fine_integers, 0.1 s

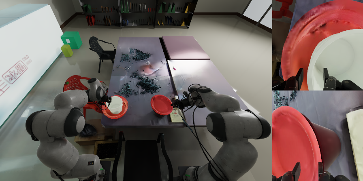R 555 -284 156, 15 70 -70, -14 -69 -71, 35. L 539 372 157, 3 -14 -99, 31 -94 14, 39. Camera -73 58 1096, 65 3 -76, 4 -100 0
55456,-28424,15580,-23403,2357,-1123,3523,53855,37240,15727,29622,4670,101,3936

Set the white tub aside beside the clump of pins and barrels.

55263,-28321,15287,-23476,2408,-1114,3585,53871,37431,15790,29616,4666,114,4024
